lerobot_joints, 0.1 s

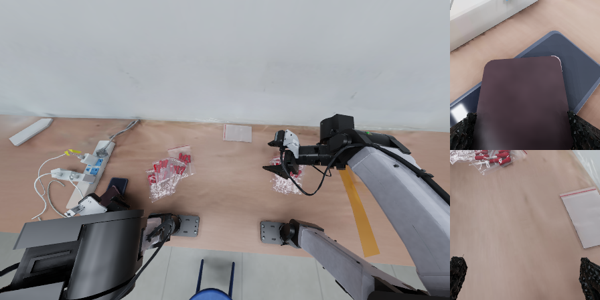R joints -9 76 56 -62 -51 -80, 248 -123 162, 20 76 -62, 97 -26 -1, 93. L joints 101 73 13 8 38 37, 59 481 23, 52 59 -62, 76 -65 2, 69. Camera 71 16 573, 42 4 -91, 7 -100 -1
{"right_j1.pos": -8.6, "right_j2.pos": 76.3, "right_j3.pos": 55.7, "right_j4.pos": -62.3, "right_j5.pos": -51.2, "right_j6.pos": -80.2, "right_grip.pos": 99, "left_j1.pos": 100.6, "left_j2.pos": 73.2, "left_j3.pos": 13.5, "left_j4.pos": 8.0, "left_j5.pos": 38.0, "left_j6.pos": 36.8, "left_grip.pos": 74}

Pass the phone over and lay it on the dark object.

{"right_j1.pos": -8.6, "right_j2.pos": 76.3, "right_j3.pos": 55.7, "right_j4.pos": -62.3, "right_j5.pos": -51.2, "right_j6.pos": -80.2, "right_grip.pos": 100, "left_j1.pos": 99.9, "left_j2.pos": 74.4, "left_j3.pos": 13.5, "left_j4.pos": 10.1, "left_j5.pos": 38.0, "left_j6.pos": 36.8, "left_grip.pos": 63}
